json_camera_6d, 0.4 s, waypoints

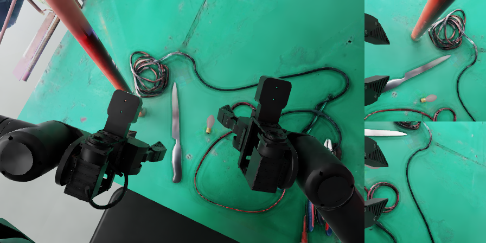R 134 -19 781, -5 -32 95, 98 16 11, 56. L -84 47 762, 17 -6 98, 92 38 -13, 55. Camera 870, 0 -20 -98
{"right": {"position": [0.134, -0.019, 0.781], "rotation": [0.188, -0.933, -0.307, 0.981, 0.162, 0.110], "gripper": 0.056}, "left": {"position": [-0.084, 0.047, 0.762], "rotation": [0.362, -0.924, -0.121, 0.917, 0.376, -0.133], "gripper": 0.055}}

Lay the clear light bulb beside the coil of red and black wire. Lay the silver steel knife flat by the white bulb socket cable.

{"right": {"position": [0.077, -0.011, 0.821], "rotation": [0.282, -0.956, 0.073, 0.954, 0.288, 0.079], "gripper": 0.050}, "left": {"position": [-0.014, 0.077, 0.802], "rotation": [-0.003, -0.998, 0.070, 1.000, -0.003, 0.007], "gripper": 0.050}}
